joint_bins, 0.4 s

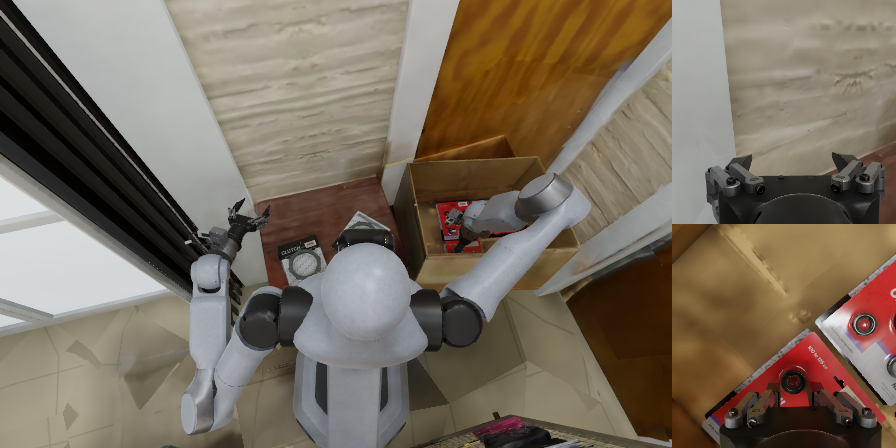R joints -126 -48 35 96 83 -21 -18, 375 -408 -151, 0 -3 -100, 81 -59 2, 28. L joints 100 -62 -72 -135 -42 35 21, 415 324 155, 92 -27 -29, -27 -96 3, 90. Camera -176 34 1165, 45 2 -89, 2 -100 -2

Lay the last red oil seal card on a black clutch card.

123 126 128 126 131 131 130 0 128 128 128 128 128 128 128 255
